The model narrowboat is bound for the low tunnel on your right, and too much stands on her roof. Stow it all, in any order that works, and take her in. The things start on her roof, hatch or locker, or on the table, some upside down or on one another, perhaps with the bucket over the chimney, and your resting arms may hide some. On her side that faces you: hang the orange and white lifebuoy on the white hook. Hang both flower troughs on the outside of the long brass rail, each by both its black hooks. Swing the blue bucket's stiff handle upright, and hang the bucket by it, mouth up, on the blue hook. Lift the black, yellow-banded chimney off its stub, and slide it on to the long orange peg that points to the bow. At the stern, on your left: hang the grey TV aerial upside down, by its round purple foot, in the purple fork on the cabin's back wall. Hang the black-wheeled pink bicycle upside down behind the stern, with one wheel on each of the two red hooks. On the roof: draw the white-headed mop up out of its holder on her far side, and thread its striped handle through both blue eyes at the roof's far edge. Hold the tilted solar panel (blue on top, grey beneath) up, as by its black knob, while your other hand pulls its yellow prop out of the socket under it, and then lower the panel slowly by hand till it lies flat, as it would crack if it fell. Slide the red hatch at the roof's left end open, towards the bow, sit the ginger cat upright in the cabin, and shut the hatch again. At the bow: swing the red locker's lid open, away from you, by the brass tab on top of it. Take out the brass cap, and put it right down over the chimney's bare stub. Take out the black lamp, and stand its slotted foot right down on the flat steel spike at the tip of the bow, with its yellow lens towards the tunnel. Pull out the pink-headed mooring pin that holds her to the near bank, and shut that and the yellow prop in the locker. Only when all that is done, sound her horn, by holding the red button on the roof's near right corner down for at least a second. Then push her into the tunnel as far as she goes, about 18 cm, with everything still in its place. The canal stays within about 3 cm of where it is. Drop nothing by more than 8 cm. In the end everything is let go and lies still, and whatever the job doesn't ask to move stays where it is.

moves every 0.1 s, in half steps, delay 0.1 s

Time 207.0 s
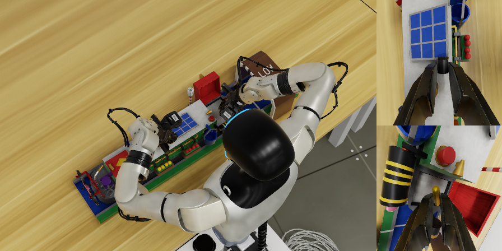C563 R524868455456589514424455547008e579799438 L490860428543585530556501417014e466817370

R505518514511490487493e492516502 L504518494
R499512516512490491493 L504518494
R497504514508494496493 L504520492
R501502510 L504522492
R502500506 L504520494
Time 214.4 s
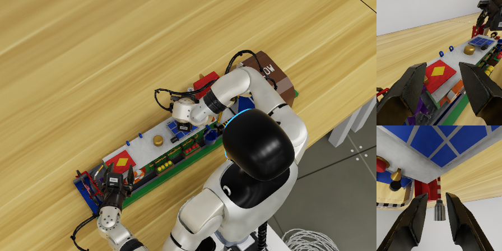C563 R502857456512579561402500518026e533797434 L456853405512519597599500488045e481831327

R497510514
R497508514
R497506514
R497508514
R497506514
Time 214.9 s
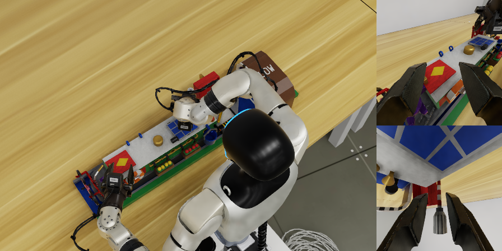C563 R502860459511579561402500518026e534799434 L456853405512519597599500488045e481831327

R497502510
R494498504
R494496502
R496496502
R496496502
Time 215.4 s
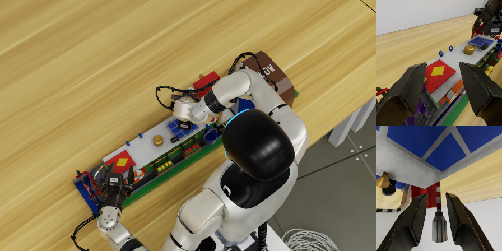C563 R502861460511578561402500518026e534800434 L456853406512519597599500487045e481831327

R496496502
R496496502
R496496502
R498496502
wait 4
R500500500502500498474
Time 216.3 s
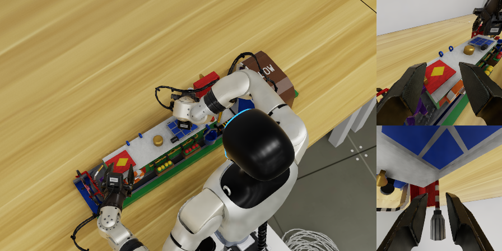C563 R502860460511578562402500518026e534800434 L456853406512519597599500487045e481831327

R500500500502500498474
R500500500502500500488
hold
hold
hold
